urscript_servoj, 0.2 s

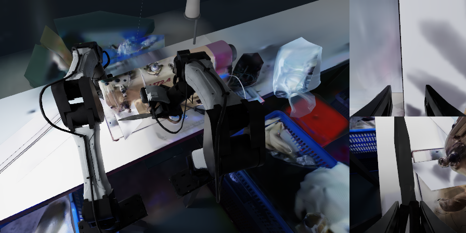R joints -13 72 55 -72 -43 -96, 215 -92 166, 17 67 -72, 98 -15 10, 23. L joints -15 146 134 -77 0 -16, 476 35 34, 0 0 -100, 2 -100 0, 38. Camera -126 2 703, 47 -24 -85, -44 -90 0
servoj([-0.2242, 1.2510, 0.9579, -1.2519, -0.7581, -1.6781]) # right
rq_move(194) # right
servoj([-0.2551, 2.5566, 2.3344, -1.3509, 0.0025, -0.2745]) # left
rq_move(157) # left

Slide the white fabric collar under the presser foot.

servoj([-0.2242, 1.2510, 0.9579, -1.2519, -0.7581, -1.6765]) # right
rq_move(255) # right
servoj([-0.2136, 2.5223, 2.3980, -1.4524, 0.0362, -0.1004]) # left
rq_move(156) # left
